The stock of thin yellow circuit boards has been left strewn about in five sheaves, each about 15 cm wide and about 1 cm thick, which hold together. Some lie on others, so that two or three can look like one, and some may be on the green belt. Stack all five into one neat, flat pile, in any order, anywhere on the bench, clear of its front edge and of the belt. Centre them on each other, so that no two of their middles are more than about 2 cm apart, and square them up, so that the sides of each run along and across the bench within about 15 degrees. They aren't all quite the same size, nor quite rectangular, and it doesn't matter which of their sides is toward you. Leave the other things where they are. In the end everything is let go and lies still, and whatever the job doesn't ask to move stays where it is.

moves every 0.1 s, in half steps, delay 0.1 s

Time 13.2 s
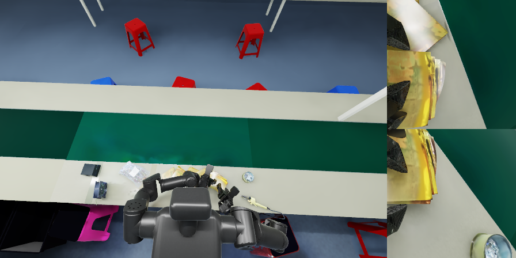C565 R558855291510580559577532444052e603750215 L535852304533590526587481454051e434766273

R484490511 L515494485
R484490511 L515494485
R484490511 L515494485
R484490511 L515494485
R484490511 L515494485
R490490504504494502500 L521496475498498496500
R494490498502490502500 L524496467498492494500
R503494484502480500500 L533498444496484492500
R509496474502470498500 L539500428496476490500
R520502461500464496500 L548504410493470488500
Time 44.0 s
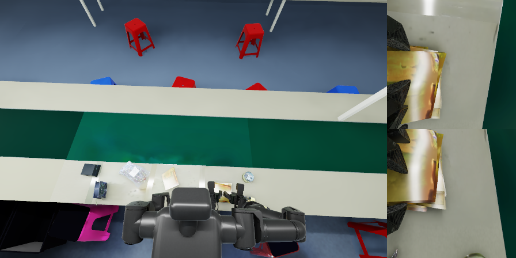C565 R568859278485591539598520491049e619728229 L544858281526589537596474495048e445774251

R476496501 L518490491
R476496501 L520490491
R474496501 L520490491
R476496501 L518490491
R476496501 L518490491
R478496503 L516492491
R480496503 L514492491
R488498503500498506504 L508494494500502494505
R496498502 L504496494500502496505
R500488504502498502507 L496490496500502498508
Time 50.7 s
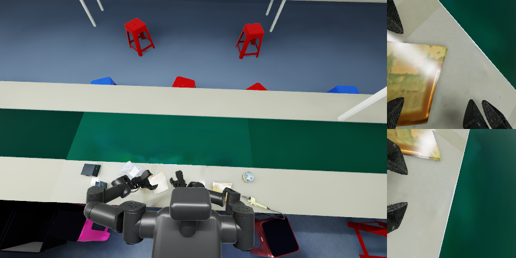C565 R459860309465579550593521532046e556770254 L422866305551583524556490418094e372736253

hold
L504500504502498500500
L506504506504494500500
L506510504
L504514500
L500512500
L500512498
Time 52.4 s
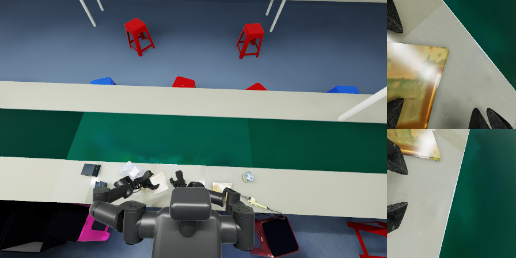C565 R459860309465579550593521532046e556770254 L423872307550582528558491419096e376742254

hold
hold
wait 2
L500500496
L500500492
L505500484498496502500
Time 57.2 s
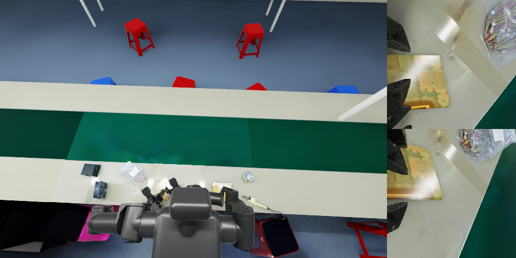C565 R448860292453579539580521556046e555770256 L430861278495591541580479556045e376745235

L494498504
L496498504
hold
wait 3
R504510502498498500494 L498508498502500500494
R506518502498498500494 L496518496502500500494
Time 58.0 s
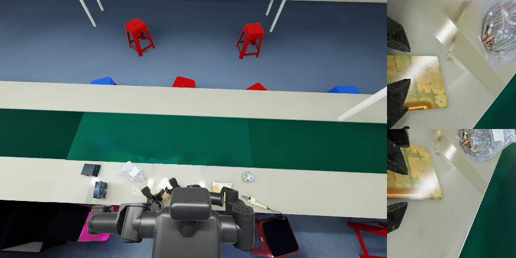C565 R448860292452579539580521556045e555770256 L429860279494591542580479556045e376745235

R510530504500500498489 L497528488500500500489
R508532502500500500492 L497532486500500500492
R504526496498498500494 L500528490498500500494
R502520496 L500520492
R498510498 L502512496
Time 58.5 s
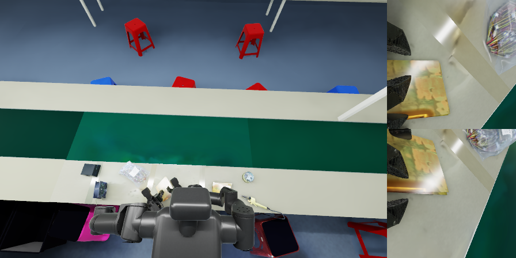C565 R450866293452579538580521557034e554770256 L428866278494590542580479556034e378748234

R498508498 L502510498
R500506498 L504506498
R502506496 L504506498
R504506496 L502506498
R504506496 L502506498
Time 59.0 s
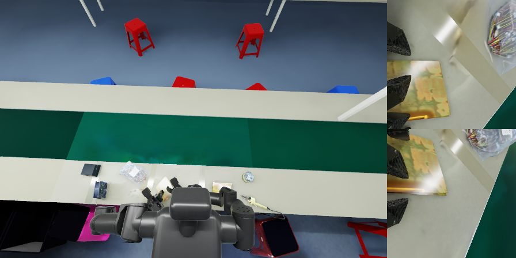C565 R449867293452579538579521557034e552770255 L428867278494590542580479556034e378748234

R504506496 L502504498
R504506496 L502504496
R504506496 L504506496
R504506496 L502506498
R502504492 L506504500
R500502490 L508504500
R493500486 L514502503
R487498483 L518500507
R485498481 L520498509
R485496485 L519496511
R485494487 L517492511
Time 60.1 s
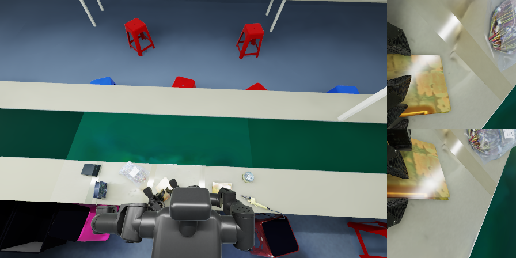C565 R447867291453580538580520557034e551770255 L430867280493591541580480557033e379749234

R483490485 L519486513
R483472485 L519468513
R483452485 L517452513
R483438489 L519440513504502494500
R484432491 L519432511506502494500
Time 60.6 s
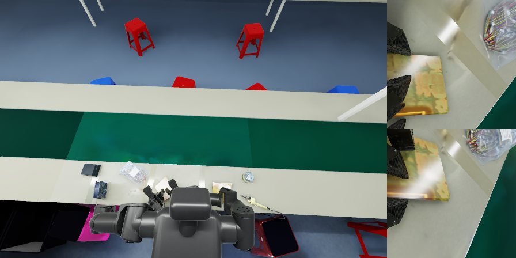C565 R448863290455580539581518556034e553770255 L430862280492591540580482557034e377747235

R482440491 L519442511504502496500
R484454491 L520458505
R484470491 L520476507504502494500
R484482491 L518488509504502494500
R483490489 L518494507
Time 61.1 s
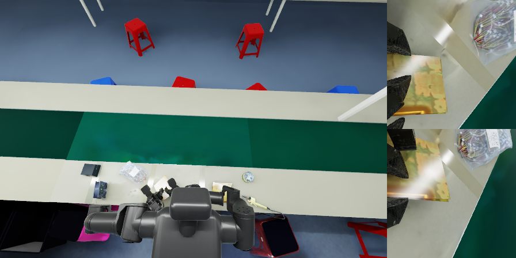C565 R448853291454580539581518556035e557769257 L430852280492591541580481557034e373742236

R483490489 L518494507
R483490489 L518494507
R483490489 L518494507
R483490489 L518494507
R483490489 L518494507
R495490488498502504500 L532494507504504496500
R509490486 L544494506504506496500
R537492480498506504500 L572496505502510496500
R559492479498512504500 L590494506502514496500
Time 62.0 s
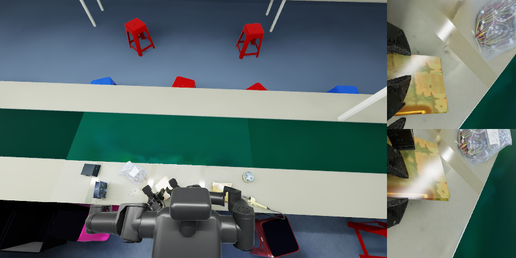C565 R451852291455580540582518554035e561769256 L433852280493591541581481555034e375744236

R585496474496514504500 L614494507504518494500
R599494471496516504500 L626494506504522492500
R607494473498518504500 L636492506504522492500
R607496471496518504500 L634492506504522494500
R607498471496518502500 L634492504504522494500
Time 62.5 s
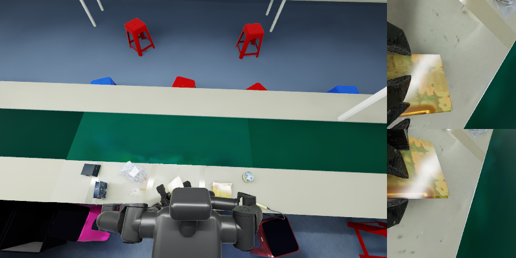C565 R477852288462579548589519541035e580765247 L458852279500591542589481542034e385755237

R607494473498518502500 L634490506504522494500
R605496473498518504500 L636492504502522492500
R605496475496518504500 L634490504502522492500
R605496473496518502500 L634490502504520494500
R605496475498518502500 L636490502504520494500
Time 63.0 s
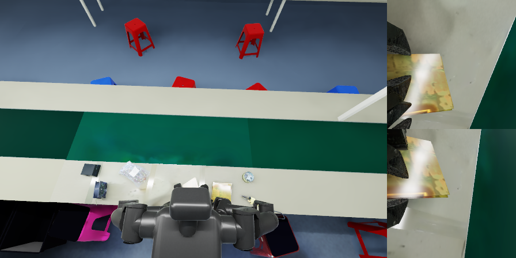C565 R508852285471579554595519523035e599755237 L488852279509591541595479525034e402767242

R605496475498516504500 L636490500502522494500
R603494477498516504500 L636490500502522494500
R603494477498518504500 L636490498502522494500e589522512
R603496477498518504500 L636490496500522494500e591516510
R603498479500518502500 L634490498500522492500
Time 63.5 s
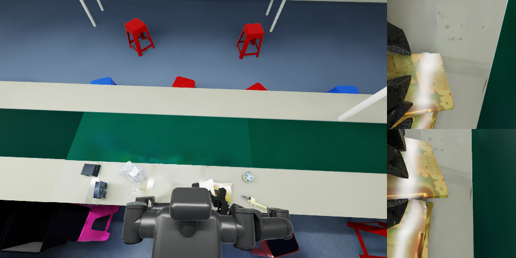C565 R538852281481580557598519506035e611742229 L518852278517590539597479507034e423774247

R601500481500518502500 L632490498502522492500
R581506482498514502500 L612496497502518494500
R565512487498510502500 L596504494500514494500
R534516494500506502500 L566510495500510496500
R514516495 L546510494500508496500
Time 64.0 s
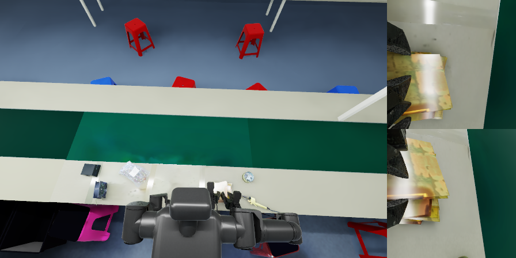C565 R562854278490580559598519492035e616734225 L542854279524590537597477494034e442774250

R494512498 L526508493500504496500
R486506501 L518504493
R482502503 L516498493
R482498503 L516494491
R484496503 L516492491
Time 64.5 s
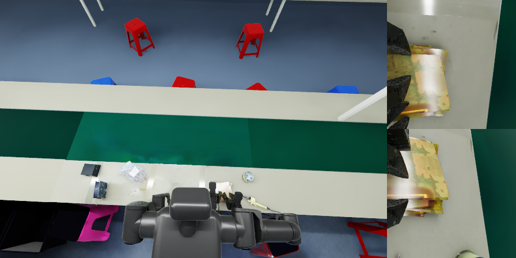C565 R565857277491580559598518491035e615735225 L544856279524590536597477492034e446774250

R484496503 L516492491
R484496505 L516492491
R484496505 L516492491
R484496503 L516492491
R484496503 L516492491
R486496505 L514492491
R488496505 L512494493
R494498504502500504505 L508494494500504496505
R502498504502500504505 L504496496498504496505
R508488504500500502508 L498488496498502498508
R514478503500500500506 L492482500500500500506
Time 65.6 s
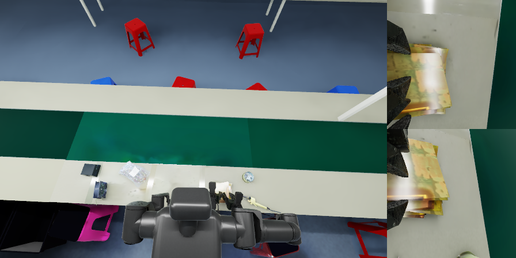C565 R564856277489580559598520492039e616734225 L544855278526590536596475491038e444774251

R514456503502500500505 L494460500500500500506
R512440503 L496442500
R508432502 L502430500
R504432500 L502432500
R502446500 L504446500
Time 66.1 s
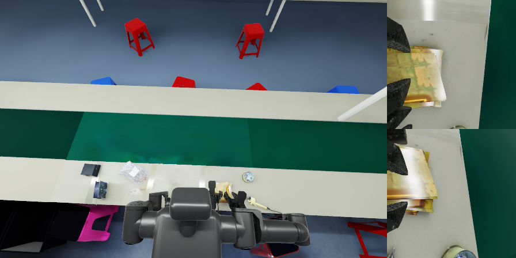C565 R566844278489579560598520492044e620725225 L543843279526590536597476492044e441774252

R502460500 L504460500
R502480500 L502482498
R502492500 L502494498
hold
hold
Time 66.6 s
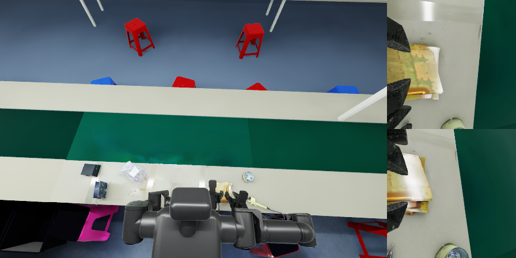C565 R567837278488579560598520492044e622718225 L543836279526590536596475491044e440774254

hold
hold
hold
hold
hold
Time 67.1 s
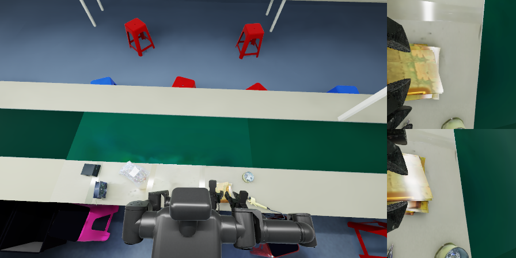C565 R567837278489579560598520492044e622718225 L543836279526590536596475491044e440774254

hold
hold
hold
hold
hold
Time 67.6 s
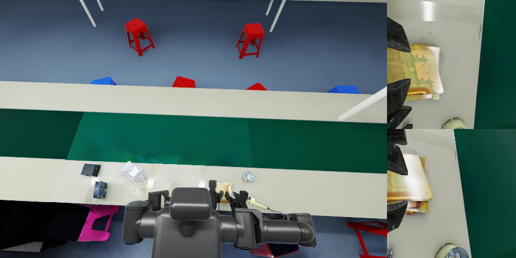C565 R567837278489579560598520492044e622718225 L543836279526590536596475491044e440774254

done
